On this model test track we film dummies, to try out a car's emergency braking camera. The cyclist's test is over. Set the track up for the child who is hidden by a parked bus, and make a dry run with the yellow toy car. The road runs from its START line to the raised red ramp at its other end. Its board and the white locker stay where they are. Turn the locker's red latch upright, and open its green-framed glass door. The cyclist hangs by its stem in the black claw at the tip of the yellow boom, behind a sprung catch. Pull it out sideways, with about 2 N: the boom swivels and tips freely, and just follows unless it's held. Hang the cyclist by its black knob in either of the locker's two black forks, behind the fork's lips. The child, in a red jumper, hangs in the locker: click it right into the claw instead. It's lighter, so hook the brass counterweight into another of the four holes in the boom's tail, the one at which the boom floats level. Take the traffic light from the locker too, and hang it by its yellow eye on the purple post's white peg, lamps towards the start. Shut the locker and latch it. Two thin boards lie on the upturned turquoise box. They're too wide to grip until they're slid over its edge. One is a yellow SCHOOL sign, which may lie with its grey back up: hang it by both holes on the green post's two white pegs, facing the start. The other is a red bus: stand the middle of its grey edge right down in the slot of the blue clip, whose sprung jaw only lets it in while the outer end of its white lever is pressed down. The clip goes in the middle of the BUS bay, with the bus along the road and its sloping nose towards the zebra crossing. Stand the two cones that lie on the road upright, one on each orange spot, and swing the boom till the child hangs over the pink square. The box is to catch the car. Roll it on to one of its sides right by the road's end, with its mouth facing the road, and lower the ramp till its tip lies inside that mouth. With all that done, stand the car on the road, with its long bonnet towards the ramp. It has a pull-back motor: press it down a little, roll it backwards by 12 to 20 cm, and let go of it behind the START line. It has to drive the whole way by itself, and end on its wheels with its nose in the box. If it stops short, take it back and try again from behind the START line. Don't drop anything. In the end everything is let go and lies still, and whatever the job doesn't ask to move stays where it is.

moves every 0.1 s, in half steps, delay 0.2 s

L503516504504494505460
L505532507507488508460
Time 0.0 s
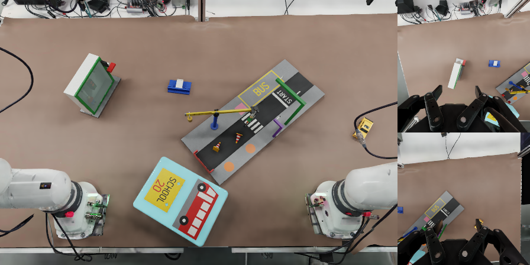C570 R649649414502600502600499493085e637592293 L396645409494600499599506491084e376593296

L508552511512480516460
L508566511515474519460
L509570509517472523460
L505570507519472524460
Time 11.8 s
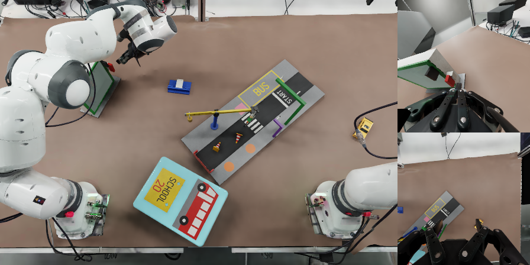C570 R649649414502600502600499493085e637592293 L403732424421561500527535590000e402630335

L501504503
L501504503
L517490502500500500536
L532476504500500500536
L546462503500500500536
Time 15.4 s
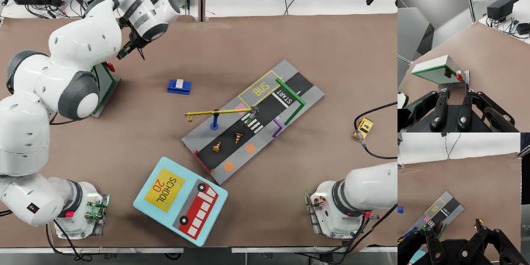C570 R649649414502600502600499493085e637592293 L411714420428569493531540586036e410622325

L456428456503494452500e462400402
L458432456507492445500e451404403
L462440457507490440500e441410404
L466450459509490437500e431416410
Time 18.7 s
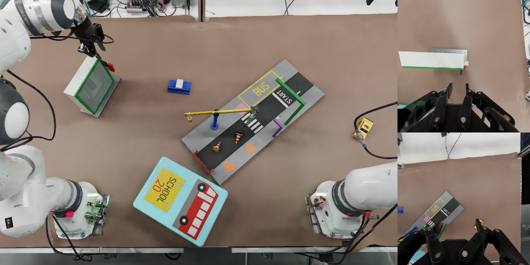C570 R649649414502600502600499493085e637592293 L399700410507600498535499594036e390595297

L481536510500502509500
L481536510501502507500
L482536508501502507500
L482536508501502507500
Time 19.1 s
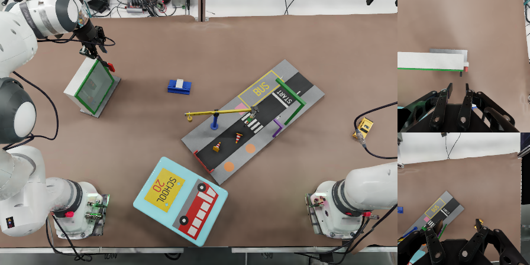C570 R649649414502600502600499493085e637592293 L399703410507600499535499594036e392596298

L482530508500502509500
L482524508500500509500
L481520510501500507500
L483518511501500507500
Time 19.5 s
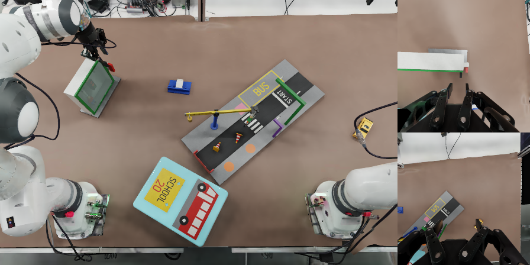C570 R649649414502600502600499493085e637592293 L399706410506600499535499594036e393596298

L482518508499500506500
L482516508499502506500
L485516508499502506500
L489510508499502506500
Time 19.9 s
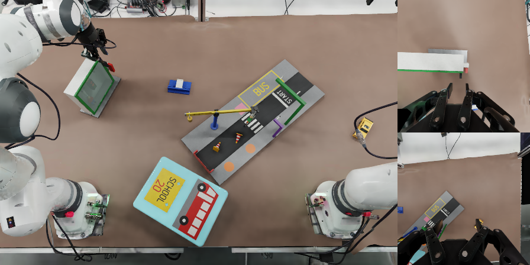C570 R649649414502600502600499493085e637592293 L398707410506600499535499594036e394597299

L496504507
L501496507
L503492506
L503490504
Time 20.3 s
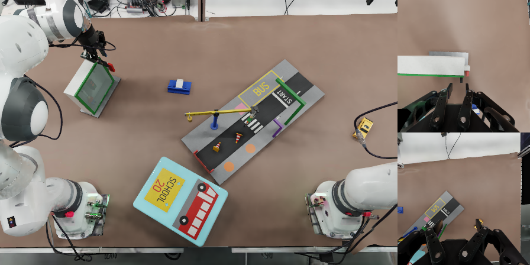C570 R649649414502600502600499493085e637592293 L396709411503600498535500594036e397598300

L500492500
L500496496
L499498493
L502498492
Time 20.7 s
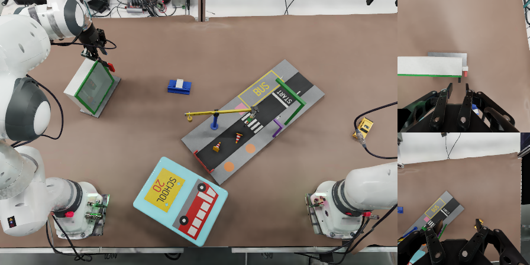C570 R649649414502600502600499493085e637592293 L396708412502600500535500594036e397598300

L503498495
L503498495
L502498496
hold
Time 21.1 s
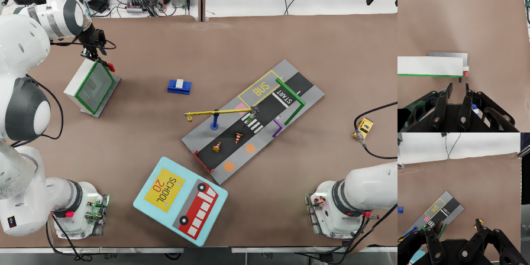C570 R649649414502600502600499493085e637592293 L396708411503600499535500594036e397598300

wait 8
L505516498
L508530498501502498500
L510540499
L504548500
L498548504
L493546508503502504500
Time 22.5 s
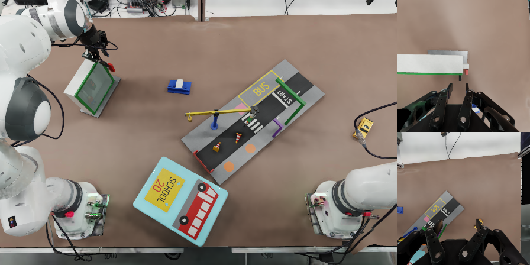C570 R649649414502600502600499493085e637592293 L399710410505600497537501593036e397599301

L490544510503502506500
L489540512503500506500
L487540511504498509500
L487542511504498509500
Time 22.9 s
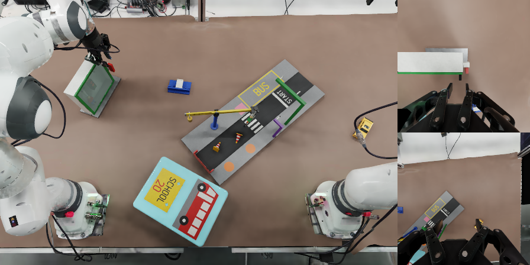C570 R649649414502600502600499493085e637592293 L400713410507600497538500593036e398599301

L487544511505498507500
L485540510503498506500
L485534510503500506500
L483528511502500508500
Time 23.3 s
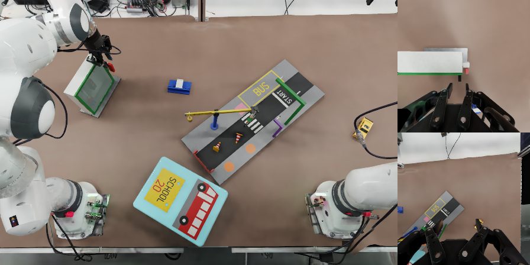C570 R649649414502600502600499493085e637592293 L400715410506600497537500593036e399600302

L484526512503498506500
L485526510503498506500
L487526511503498506500
L488524509502500508500
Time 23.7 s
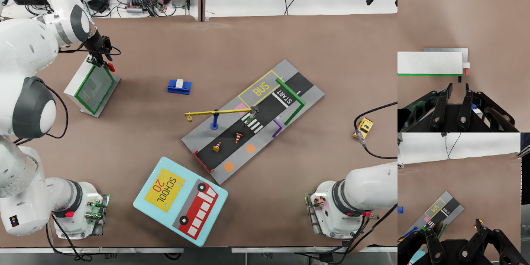C570 R649649414502600502600499493085e637592293 L400716410506600498537500593036e399600303

L492518507502500505500
L495510504
hold
L500494500
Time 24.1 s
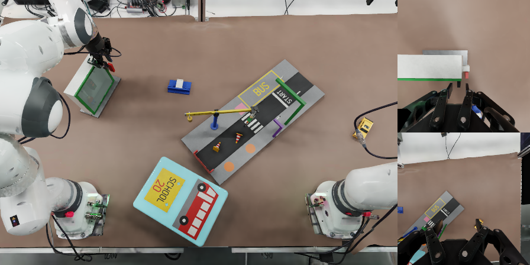C570 R649649414502600502600499493085e637592293 L398719411503600498537500593036e401602304

L502492501
L503492499
L503492499
L503492499
L503492499
L503492499
L503492499
L504494497
L505494496
